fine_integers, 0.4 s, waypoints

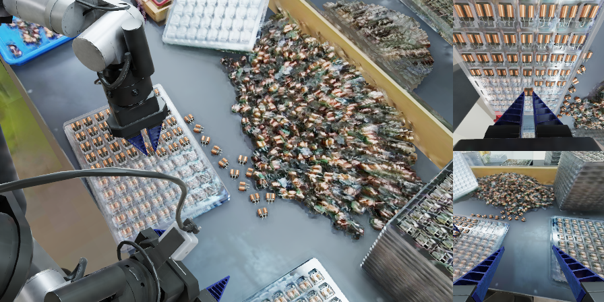R 245 -215 131, 81 12 -57, 13 -99 -3, 103. L 292 70 61, -1 -17 -98, 100 -8 0, 18. Camera 115 -467 914, 30 44 -85, 82 -57 0
24537,-21545,13067,-27096,-1660,-14056,10340,29184,6955,6100,22135,20495,-1941,1783

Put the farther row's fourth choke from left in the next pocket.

24537,-21545,13067,-27096,-1660,-14056,10340,28791,7155,5052,22254,20349,-2041,472
